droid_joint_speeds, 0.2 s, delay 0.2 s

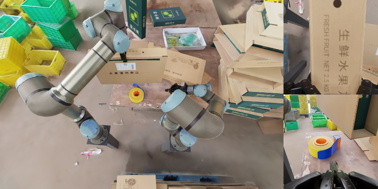R joints 48 -99 136 -83 -40 -322, 371 -207 445, 18 87 -46, 98 -19 3, 1. L joints 48 -93 73 -73 -93 44, 422 115 751, 1 -7 -100, 100 10 0, 73. Camera -170 -31 1363, 47 3 -88, 7 -100 0

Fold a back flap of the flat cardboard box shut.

[0.00, 0.02, 0.01, -0.04, 0.00, 0.00, 1.00, 0.00, 0.01, -0.01, 0.01, -0.01, 0.13, 0.61]
